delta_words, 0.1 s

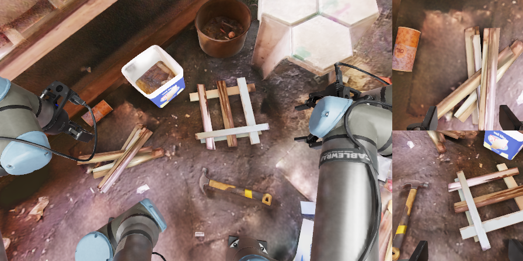R 242 621 192, -57 82 8, 13 -1 99, 88. L -401 649 192, 5 100 5, 85 -1 -53, 70. Camera 914, -6 96 28, 100 7 0

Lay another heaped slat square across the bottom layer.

R right 29 up 23 near 10 cw 2 tipleft 4 L left 8 down 29 near 4 tipnear 3 cw 3 tipleft 1 open 1
